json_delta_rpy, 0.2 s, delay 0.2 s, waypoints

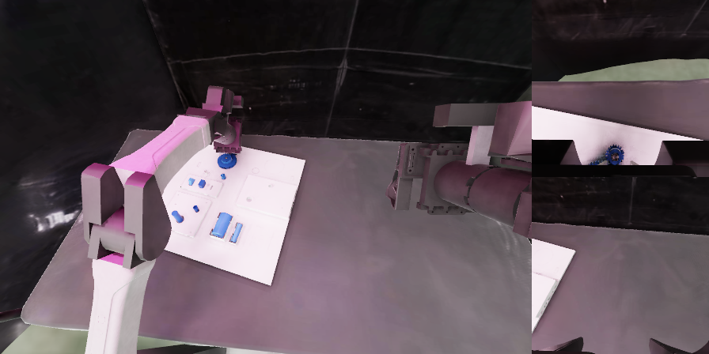R 330 -247 215, 73 1 -69, 1 -100 0, 74. L 587 133 30, 60 -7 -79, -8 -100 3, 24. Camera 117 -6 566, 57 5 -82, 4 -100 -3

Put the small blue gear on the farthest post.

{"right": {"position": {"x": -0.1, "y": 0.0, "z": -0.5}, "rotation": {"roll": 0.0, "pitch": 0.1, "yaw": 0.0}}, "left": {"position": {"x": -40.4, "y": 8.4, "z": 60.0}, "rotation": {"roll": 1.8, "pitch": 3.3, "yaw": -3.6}, "grip": 0.39}}
